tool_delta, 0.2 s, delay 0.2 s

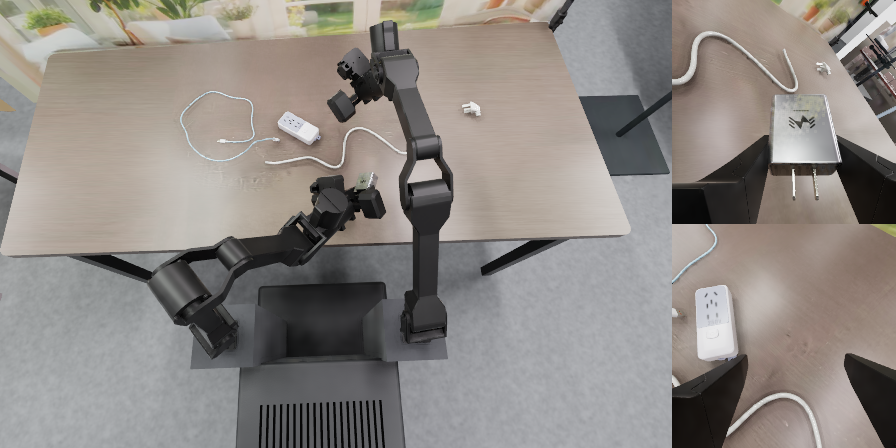R 38 707 601, -44 79 44, 70 0 72, 69. L 71 743 354, 57 38 72, 74 -63 -26, 39. Camera 837, 1 94 34, 100 -1 0

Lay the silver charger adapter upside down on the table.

R500501500500500500499 L455497534516487574486
